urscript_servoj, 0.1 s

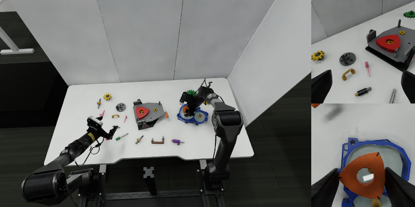R joints 4 113 -74 18 51 -77, 386 -231 73, 9 29 -95, 93 -38 -2, 62. L joints 7 65 -11 61 -38 -30, 272 223 159, 78 -43 -45, -53 -84 -12, 97. Camera -154 -43 970, 56 1 -83, -2 -100 -2
servoj([0.0700, 1.9642, -1.2934, 0.3148, 0.8966, -1.3428]) # right
rq_move(97) # right
servoj([0.1303, 1.1381, -0.1888, 1.0635, -0.6574, -0.5161]) # left
rq_move(7) # left

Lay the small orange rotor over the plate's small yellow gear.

servoj([0.1773, 1.9583, -1.3525, 0.2768, 0.9335, -1.2149]) # right
rq_move(202) # right
